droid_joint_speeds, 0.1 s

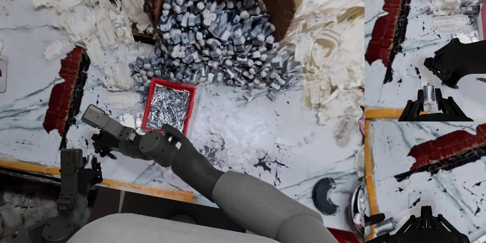R joints 23 -9 -80 -49 26 17 12, 236 281 14, 6 75 -65, 95 -24 -19, 0. L joints 46 49 35 -113 -45 -14 45, 170 273 43, 68 11 -72, 16 -99 0, 21. Camera 145 23 977, 18 3 -98, 18 -98 0

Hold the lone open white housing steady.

[0.00, 0.00, 0.00, 0.00, 0.00, 0.01, 0.00, 1.00, -0.13, -0.11, 0.01, 0.17, -0.03, 0.04, -0.10, 0.89]
